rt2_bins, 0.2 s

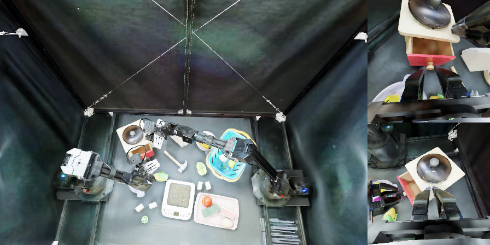R 222 201 123, 6 76 -65, 100 -8 -1, 4. L 114 207 64, 73 20 -65, 46 -85 26, 24. Camera -213 14 1235, 43 -1 -90, 2 -100 2

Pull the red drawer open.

0 128 128 128 128 128 128 244 128 128 128 128 128 128 218
